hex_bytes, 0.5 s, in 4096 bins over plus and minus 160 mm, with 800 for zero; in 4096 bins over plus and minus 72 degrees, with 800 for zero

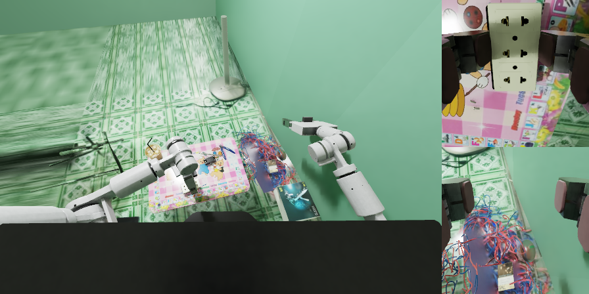R 421 816 654, 0 68 74, 100 2 -1, 101. L -164 993 333, 0 100 0, 36 0 -93, 58. Base. Camera 1019, 0 86 51, 100 0 0

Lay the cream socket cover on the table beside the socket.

8008008008008008000007D67EF6EC8017F7800709800800800
